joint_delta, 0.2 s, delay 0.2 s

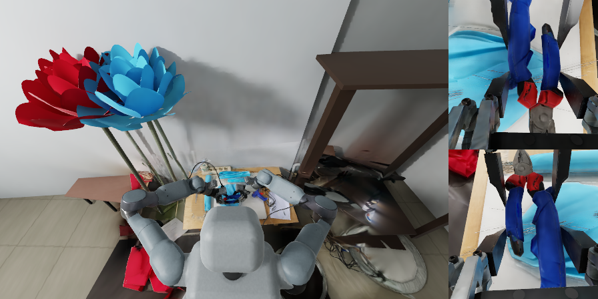R joints 9 50 -58 82 36 -18 -57, 481 -12 112, -9 63 -77, 99 13 0, 59. L joints -26 -43 83 -96 -59 21 31, 474 30 111, 8 -61 -78, -99 -14 0, 56. Camera -125 0 1259, 68 4 -73, 3 -100 -3

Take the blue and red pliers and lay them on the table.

R498498500499502505500525 L499500500502500498502459
